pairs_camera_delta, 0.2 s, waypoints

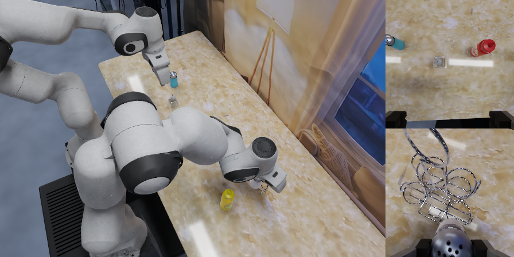R 252 179 1018, 16 44 88, 70 58 -42, 37. L -142 -216 1093, 3 57 82, 43 73 -53, 78. Camera 1082, -1 -57 -82

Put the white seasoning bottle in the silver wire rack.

R: position x=+6 y=+1 z=-2 rotation rx=-0.1 ry=-0.1 rz=+0.0 grip=-9 | L: grip=+1
